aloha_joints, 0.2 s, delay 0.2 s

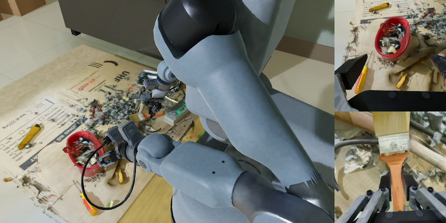R joints -14 49 -78 87 62 -32 19, 379 -162 22, 29 11 -95, 79 -59 17, 18. L joints 116 -73 -29 -122 -11 15 -3, 290 214 209, 79 -11 -61, -14 -99 0, 101. Camera -171 566 892, 39 -62 -68, -85 -53 0
[2.017, -1.280, -0.499, -2.133, -0.190, 0.260, -0.057, 1.00, -0.250, 0.848, -1.357, 1.519, 1.081, -0.552, 0.333, 0.18]

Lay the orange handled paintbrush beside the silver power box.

[2.017, -1.280, -0.499, -2.133, -0.190, 0.260, -0.057, 1.00, -0.230, 0.822, -1.350, 1.577, 1.097, -0.584, 0.351, 0.00]
